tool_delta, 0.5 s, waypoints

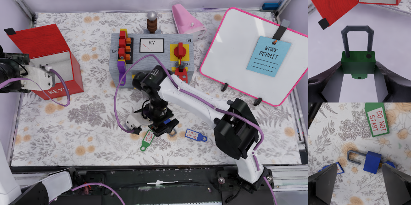R 28 808 175, -11 87 -48, -66 30 69, 71. L -407 561 279, -16 83 54, -6 54 -84, 42. Camera 893, 0 95 31, 100 0 0

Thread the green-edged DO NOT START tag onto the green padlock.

R522519509491522454501 L500500500500500500489
